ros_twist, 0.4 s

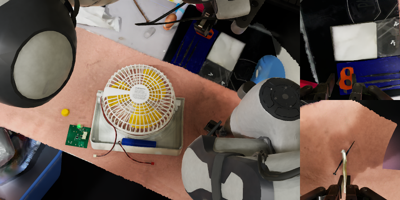R 398 -77 14, 0 0 -100, -34 -94 0, 8. L 681 44 26, 0 -1 -100, -97 25 -1, 35. Camera 153 48 867, 34 8 -94, 32 -95 4

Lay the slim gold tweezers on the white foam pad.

right_twist: {linear: {x: -0.001, y: 0.001, z: 0.000}, angular: {x: 0.00, y: 0.00, z: -0.01}}
right_gripper: {position: 0.000}
left_twist: {linear: {x: -0.002, y: -0.001, z: 0.003}, angular: {x: 0.00, y: 0.00, z: 0.00}}
left_gripper: {position: 0.035}
